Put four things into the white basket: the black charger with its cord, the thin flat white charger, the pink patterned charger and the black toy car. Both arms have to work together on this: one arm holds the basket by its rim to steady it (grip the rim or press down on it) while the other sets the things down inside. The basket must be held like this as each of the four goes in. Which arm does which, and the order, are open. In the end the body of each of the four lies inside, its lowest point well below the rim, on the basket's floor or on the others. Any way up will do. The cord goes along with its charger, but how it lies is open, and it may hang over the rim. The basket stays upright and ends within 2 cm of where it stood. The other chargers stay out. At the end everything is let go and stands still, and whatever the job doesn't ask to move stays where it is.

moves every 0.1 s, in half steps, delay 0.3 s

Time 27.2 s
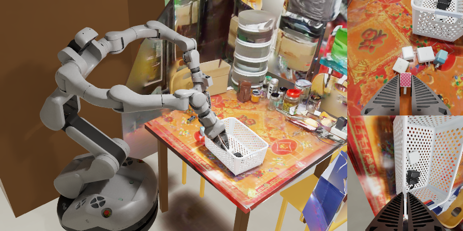C534 R569776582551586499576455547008e441708579 L555787689526593474429500430028e472676760

L536428389505506496490
L534440383506506498490
L529448376506508498490
L529466370506508498490
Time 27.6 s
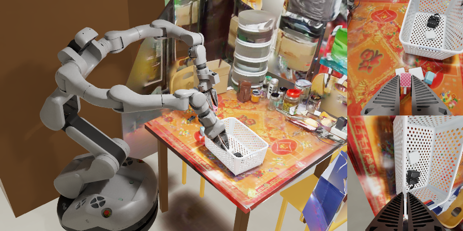C534 R569776582551586499576455547008e441708579 L562772670527593476427504432028e481669742

L530482372507506495490
L522520379508506497490
L513550384506506498490e464530321
L500584408504506499490
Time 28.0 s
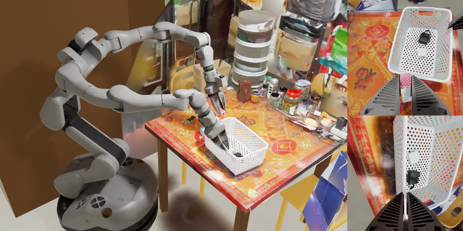C534 R569776582551586499576455547008e441708579 L569764646527594478424507435028e485665715

L491602429
L487606464
L482598481e508550497
L485576493e514534514
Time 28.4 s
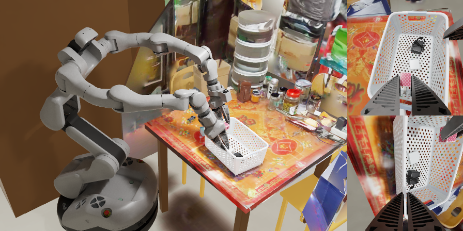C534 R569776582551586499576455547008e441708579 L572775627527594480423509437028e480670686

L488562502
L492540501
L493530498
L494520496
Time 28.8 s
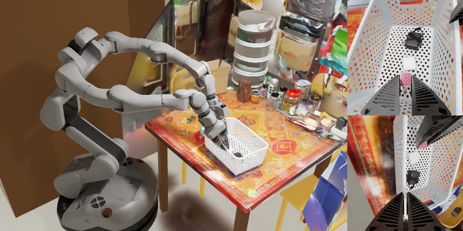C534 R569776582551586499576455547008e441708579 L570792624528594481422510438028e480680682

L495516498
L497508497
L497502497
L497500497
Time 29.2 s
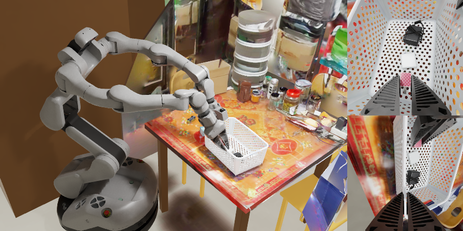C534 R569776582551586499576455547008e441708579 L569797624527594481422510438028e481683683

L497500497
L498500494
L498500494
hold
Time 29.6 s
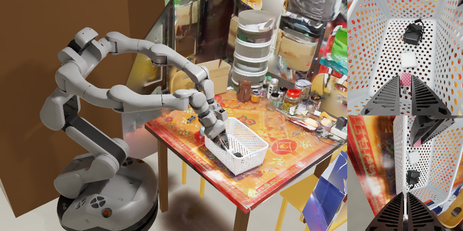C534 R569776582551586499576455547008e441708579 L569798624527594481422510438028e481684683

hold
hold
hold
L500500500499500498526e505498509
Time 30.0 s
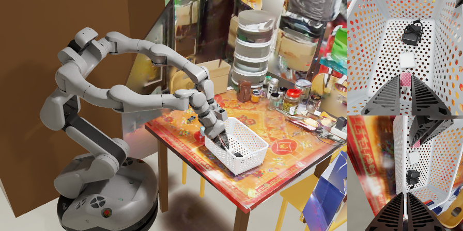C534 R569776582551586499576455547008e441708579 L568798623527594481422510438028e481683683

L500498500499500498526e505498509
L504468499500500500523
L502448499
L501418508502506499500e511454534
L496398512500510500500e513440553
L490396531499520503500
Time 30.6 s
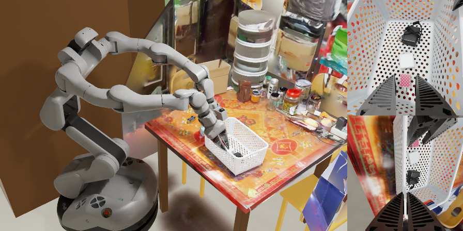C534 R569776582551586499576455547008e441708579 L568795623527594480422509438051e482681685

L486394537499532503500
L477404566498542501500
L466416583496546501500
L456456606495548504500
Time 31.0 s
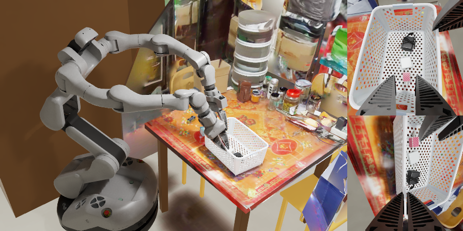C534 R569776582551586499576455547008e441708579 L566777626523595477415508448051e483671694

L447488611494550507500
L440522609494550507500
L442538602494548507500
L438554599494550507500
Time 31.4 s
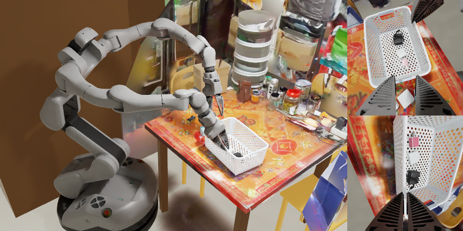C534 R569776582551586499576455547008e441708579 L559765643511595470402505480051e483660717

L441562594494550507500e493550579
L439568588493548509500e497556561
L435580590493546511500
L444572580493542509500
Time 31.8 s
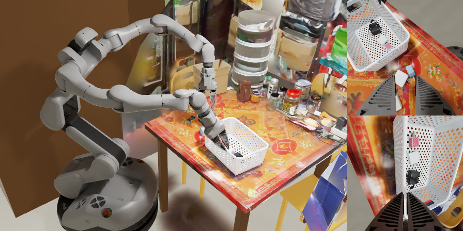C534 R569776582551586499576455547008e441708579 L549772664497595468401502517051e481662737

L448564568495538508500
L456554554494532507500
L461544540494524507500
L470530524495516504500
